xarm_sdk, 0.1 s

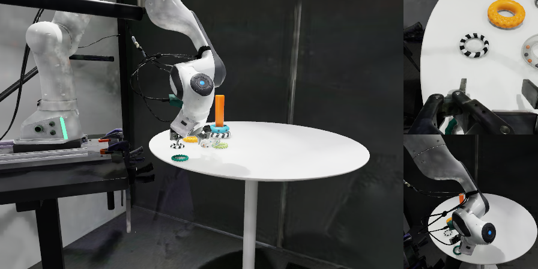R 434 -106 46, 8 73 -68, 99 -12 -2, 78. Camera 119 -1203 345, 31 92 -23, 95 -32 0
arm.set_servo_cartesian([433.9, -105.9, 45.7, -178.7, -46.9, 82.0])
arm.set_gripper_position(756)

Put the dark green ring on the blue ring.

arm.set_servo_cartesian([409.9, -143.9, 51.7, -179.5, -47.1, 84.6])
arm.set_gripper_position(764)
